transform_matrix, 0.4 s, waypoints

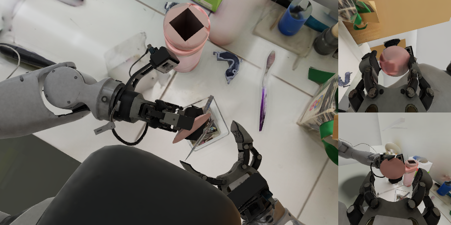R 285 -22 300, 41 90 15, 91 -41 0, 106. L 302 9 284, 18 -96 23, -18 20 96, 76. Camera 168 -11 1183, 14 8 -99, 48 -88 0
right matrix: -0.060 0.911 0.407 0.285 -0.135 -0.412 0.901 -0.022 0.989 -0.001 0.148 0.300; gripper: 0.106
left matrix: 0.966 -0.184 0.181 0.302 0.217 0.201 -0.955 0.009 0.139 0.962 0.234 0.284; gripper: 0.076

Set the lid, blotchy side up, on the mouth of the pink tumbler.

right matrix: -0.056 0.914 0.401 0.270 -0.121 -0.405 0.906 -0.054 0.991 0.003 0.133 0.304; gripper: 0.121
left matrix: 0.938 -0.301 0.174 0.318 0.160 -0.070 -0.985 0.046 0.309 0.951 -0.018 0.288; gripper: 0.060
